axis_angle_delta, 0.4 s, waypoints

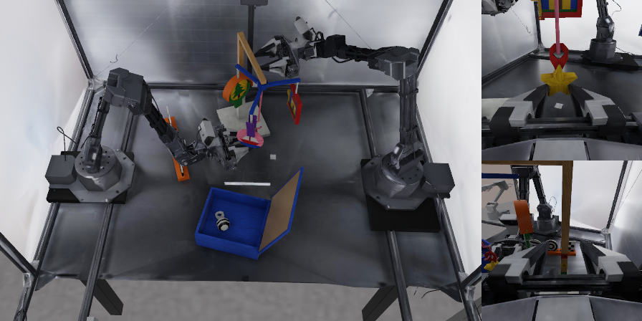R 297 -32 263, -33 94 1, 94 33 4, 50. L 85 -4 121, 32 -95 -3, -95 -32 0, 31. Camera -742 4 1206, 57 1 -82, 3 -100 0

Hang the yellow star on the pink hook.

right position: 0.0 0.0 0.0; rotation: -0.44 0.83 -0.34 0.1; gripper: 5.0
left position: 0.3 -1.2 0.0; rotation: -0.53 0.82 -0.22 0.2; gripper: 0.0
